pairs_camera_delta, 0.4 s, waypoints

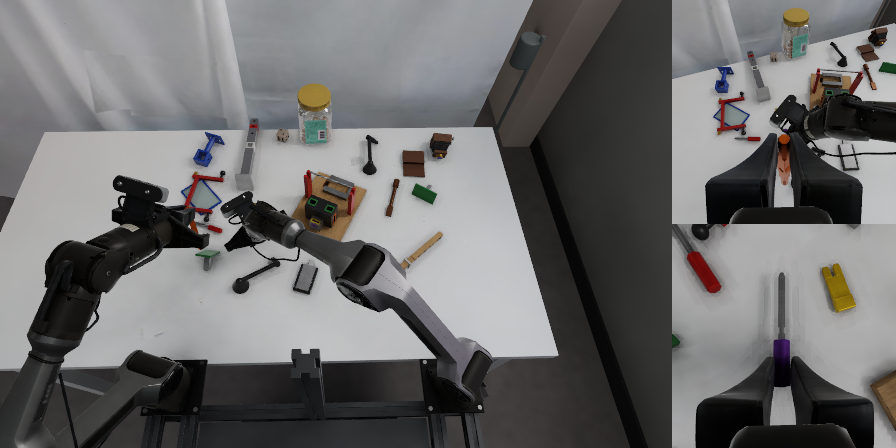R -210 26 1043, -26 16 95, 80 -51 31, 13. L -266 -18 718, 23 -33 92, 95 28 -14, 10. Camera 951, 1 -50 -87

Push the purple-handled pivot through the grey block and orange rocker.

R: position x=-45 y=+40 z=-64 rotation rx=-7.0 ry=-19.0 rz=+18.8 grip=-13 | L: grip=-10
